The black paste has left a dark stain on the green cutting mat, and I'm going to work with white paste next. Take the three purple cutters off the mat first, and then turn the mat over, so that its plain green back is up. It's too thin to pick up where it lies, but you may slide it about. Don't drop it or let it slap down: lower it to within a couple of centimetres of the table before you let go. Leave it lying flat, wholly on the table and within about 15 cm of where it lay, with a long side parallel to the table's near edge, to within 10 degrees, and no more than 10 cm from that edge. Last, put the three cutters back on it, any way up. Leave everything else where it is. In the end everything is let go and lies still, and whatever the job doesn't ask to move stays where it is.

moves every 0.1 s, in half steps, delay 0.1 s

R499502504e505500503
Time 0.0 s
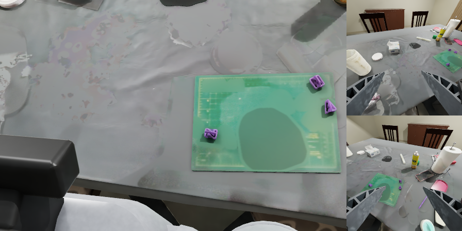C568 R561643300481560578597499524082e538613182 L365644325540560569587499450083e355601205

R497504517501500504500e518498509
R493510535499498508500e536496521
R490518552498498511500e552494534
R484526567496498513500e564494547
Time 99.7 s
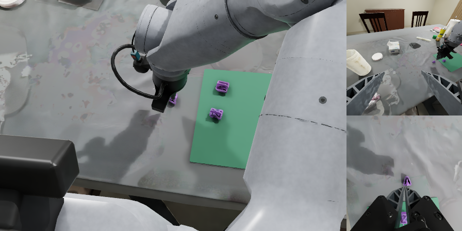C568 R461706339484599505533500594000e522587311 L365644325540560569587499450082e355601205

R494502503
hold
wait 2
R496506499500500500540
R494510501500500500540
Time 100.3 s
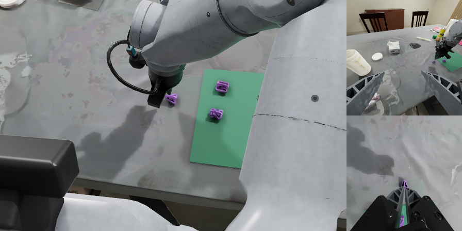C568 R460706341484599506533500595006e520588311 L365644325540560569587499450082e355601205

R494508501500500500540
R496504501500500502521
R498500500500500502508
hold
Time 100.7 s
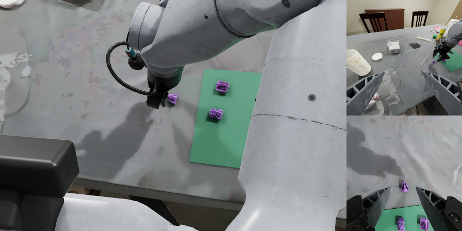C568 R459707341484598506533500595051e519589312 L365644325540560569587499450082e355601205

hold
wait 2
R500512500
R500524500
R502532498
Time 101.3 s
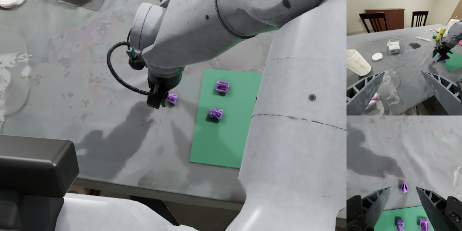C568 R459708341483598506533500595052e519589312 L365644325540560569587499450082e355601205

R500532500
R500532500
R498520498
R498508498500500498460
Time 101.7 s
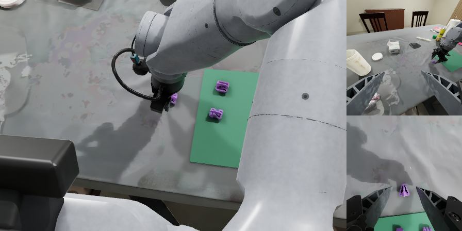C568 R459714341483598506533500594052e518594312 L365644325540560569587499450082e355601205

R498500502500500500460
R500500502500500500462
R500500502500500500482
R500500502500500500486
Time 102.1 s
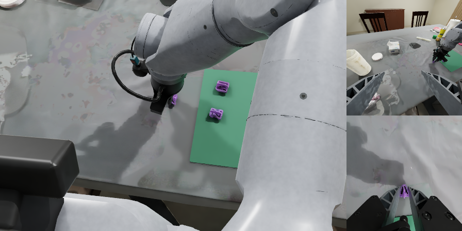C568 R459715341483598505533500595015e517594313 L365644325540560569587499450082e355601205

R500500500500500500486
R500500500500500500486
R503482495
R507464493
R520458483
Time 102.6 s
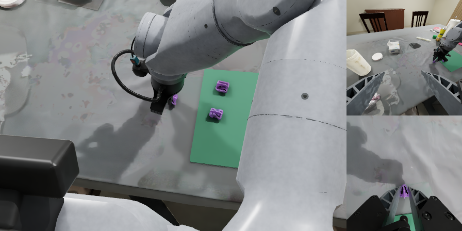C568 R459713340483598505532501595015e519593312 L365644325540560569587499450082e355601205

R530460473
R535464464
R535464466
R521478480
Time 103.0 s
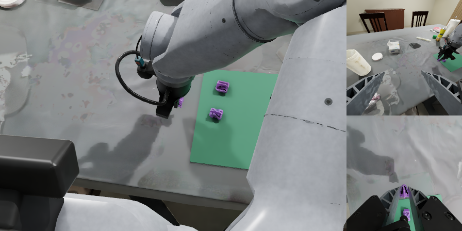C568 R464705334483598505532500595015e525586310 L365644325540560569587499450082e355601205

R509490494
hold
hold
hold
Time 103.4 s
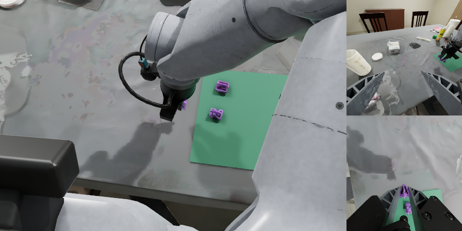C568 R466703333483598505532500595015e527583308 L365644325540560569587499450082e355601205

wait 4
R509506491502498500490e498494498
R531518463502496498490e497480496
R558526430e496464490
R575524413e496456488
R576514417498502498490e496456486
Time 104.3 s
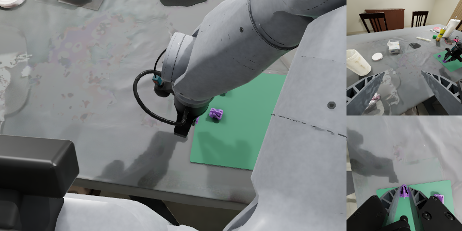C568 R474707323483598506531499595015e527579307 L365644325540560569587499450082e355601205

R553504441e496468490
R525498476e497484494
R504498497
hold
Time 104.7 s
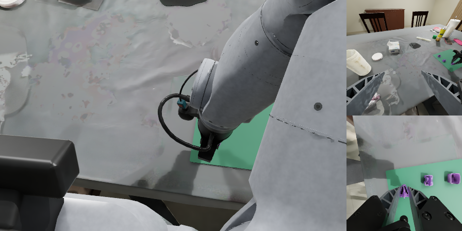C568 R483708314484599505533500594015e527574305 L365644325540560569587499450082e355601205

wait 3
R498512500
R498524500
R500530498
R500532498
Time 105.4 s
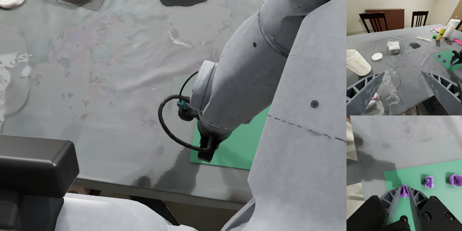C568 R483711314484599506532500595015e526576306 L365644325540560569587499450082e355601205

R502522498
R501510496500500500516
R500502500500500500516
R500500498500500500512
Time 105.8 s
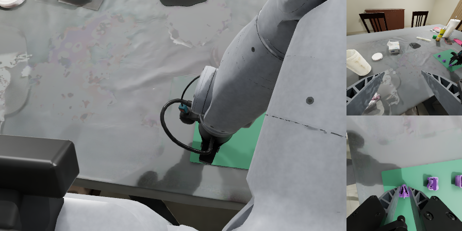C568 R483714314484599506532500595023e526579308 L365644325540560569587499450082e355601205

hold
hold
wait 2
R500470500500500500523
R500440500500500500523
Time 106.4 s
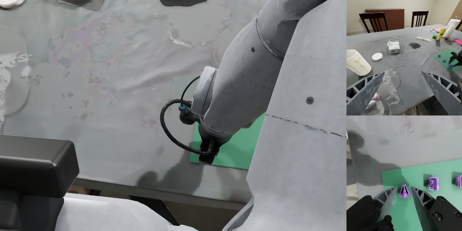C568 R483713313484599505532500595035e526578307 L365644325540560569587499450082e355601205

R514424498500500502512
R529422491
R539424488
R537424488
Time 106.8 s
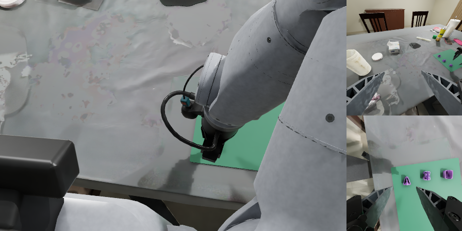C568 R486700311483598504532501595052e530566299 L365644325540560569587499450082e355601205

R537424488
R537422490
R524452496
R509482505
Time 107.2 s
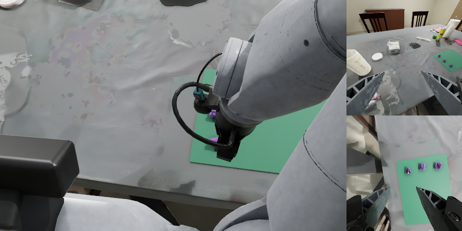C568 R493686308483598505532501595052e535554287 L365644325540560569587499450082e355601205

hold
hold
hold
hold
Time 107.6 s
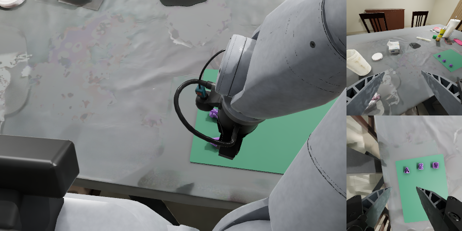C568 R494684308483598505532500595052e536552285 L365644325540560569587499450082e355601205

hold
hold
hold
hold
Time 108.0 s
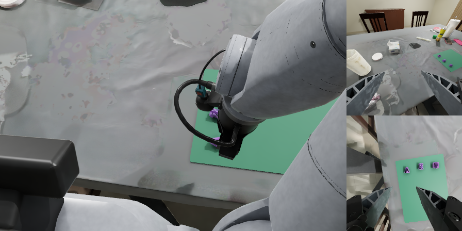C568 R494684308483598505532500595052e536552285 L365644325540560569587499450082e355601205

hold
hold
hold
hold
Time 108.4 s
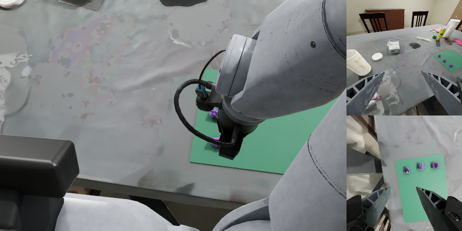C568 R494684308483598505532500595052e536552285 L365644325540560569587499450082e355601205

hold
hold
hold
hold
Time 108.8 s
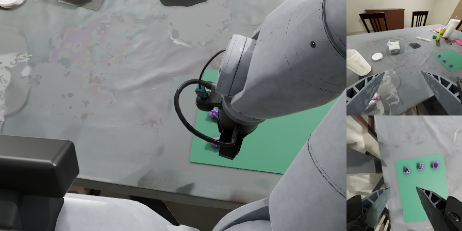C568 R494684308483598505532500595052e536552285 L365644325540560569587499450082e355601205

done
